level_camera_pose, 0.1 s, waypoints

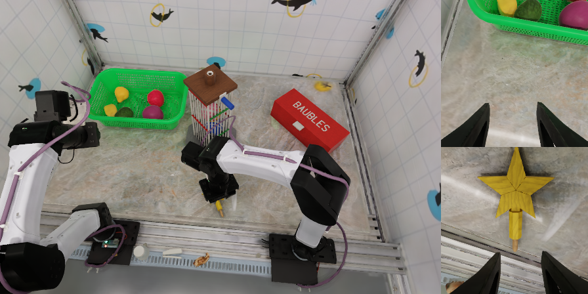R 15 755 274, 5 99 -10, 93 -1 38, 35. L -371 630 418, -7 83 56, 99 0 13, 40. Camera 829, 2 85 52, 100 -2 0
R504689318505599490593499538035 L407657354493583556599500513040

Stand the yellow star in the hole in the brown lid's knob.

R501697320504599490592500538034 L407657355492582556599500514040
